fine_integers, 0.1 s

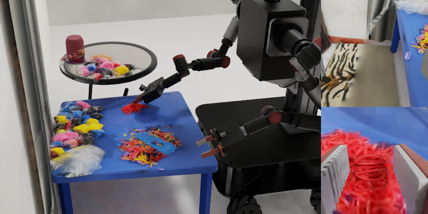R 550 -209 37, 73 -35 -59, -43 -90 0, 31. L 390 397 141, 93 -1 -37, -1 -100 1, 70. Camera 810 1720 1118, -17 -85 -50, -98 19 0
55002,-20909,3723,25676,-5776,13056,3135,39016,39682,14108,25926,-82,17541,7000

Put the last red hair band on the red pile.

54963,-20558,4230,25786,-5549,13093,2980,39025,39679,14129,25925,-69,17531,7000
